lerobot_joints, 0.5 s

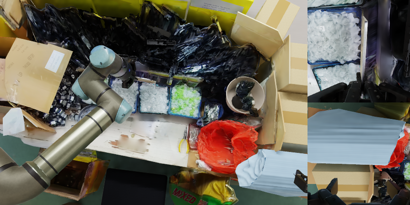R joints 45 -127 111 -94 -71 -41, 368 -531 410, 46 1 -89, -1 100 1, 87. L joints 55 -55 71 -123 -99 60, 704 101 183, 16 -28 -95, 98 -7 18, 4. Camera 309 -32 1293, 25 3 -97, 12 -99 0
{"right_j1.pos": 45.4, "right_j2.pos": -127.4, "right_j3.pos": 111.1, "right_j4.pos": -94.4, "right_j5.pos": -71.1, "right_j6.pos": -41.1, "right_grip.pos": 100, "left_j1.pos": 55.2, "left_j2.pos": -54.9, "left_j3.pos": 70.8, "left_j4.pos": -122.9, "left_j5.pos": -98.8, "left_j6.pos": 60.2, "left_grip.pos": 5}

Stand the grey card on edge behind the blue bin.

{"right_j1.pos": 45.4, "right_j2.pos": -127.4, "right_j3.pos": 111.1, "right_j4.pos": -94.4, "right_j5.pos": -71.1, "right_j6.pos": -41.1, "right_grip.pos": 100, "left_j1.pos": 55.0, "left_j2.pos": -54.9, "left_j3.pos": 70.6, "left_j4.pos": -122.4, "left_j5.pos": -98.3, "left_j6.pos": 60.1, "left_grip.pos": 22}
